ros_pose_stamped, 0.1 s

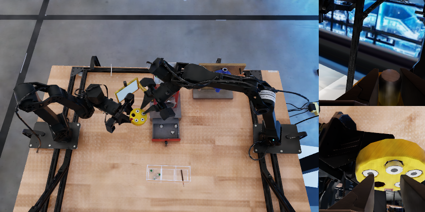R 46 83 233, -35 66 -66, -84 -53 -9, 19. L 25 118 181, -44 -90 0, 89 -43 -17, 16. Camera -308 19 1022, 43 1 -91, 2 -100 0
right_pose: {position: {x: 0.0459, y: 0.0833, z: 0.2328}, orientation: {x: -0.806, y: 0.425, z: 0.338, w: 0.234}}
right_gripper: {position: 0.0186}
left_pose: {position: {x: 0.0249, y: 0.1181, z: 0.1807}, orientation: {x: 0.566, y: 0.426, z: -0.628, w: 0.323}}
left_gripper: {position: 0.0160}

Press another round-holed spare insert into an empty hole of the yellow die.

right_pose: {position: {x: 0.0502, y: 0.0876, z: 0.2306}, orientation: {x: -0.806, y: 0.424, z: 0.339, w: 0.234}}
left_gripper: {position: 0.0000}
